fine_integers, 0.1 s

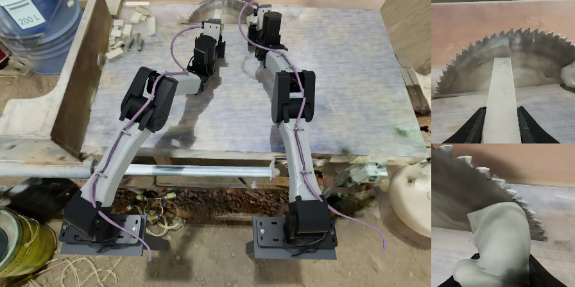R 751 -189 28, 92 14 -36, 15 -99 0, 33. L 672 -26 71, 99 -14 -7, -14 -99 -2, 23. Camera -63 -41 726, 41 0 -91, 2 -100 0
75072,-18917,2818,-25167,-1821,-17246,3260,67154,-2567,7092,22311,-1798,20917,2329

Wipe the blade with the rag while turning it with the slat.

75068,-18911,2796,-25174,-1824,-17232,0,67079,-1505,9567,21314,-1746,21594,8
